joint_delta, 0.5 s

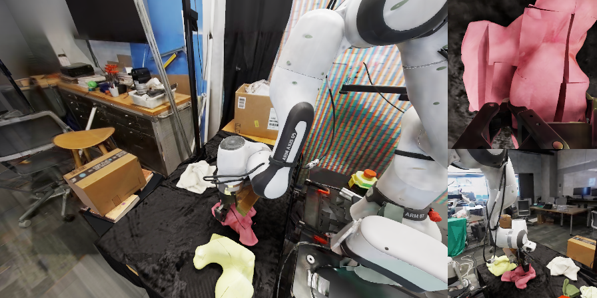R joints 11 34 8 -133 -23 167 48, 456 188 30, 1 0 -100, 14 99 0, 64. Camera 283 538 616, 41 -71 -57, -86 -51 2

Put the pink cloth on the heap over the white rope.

R382333599441595383389461
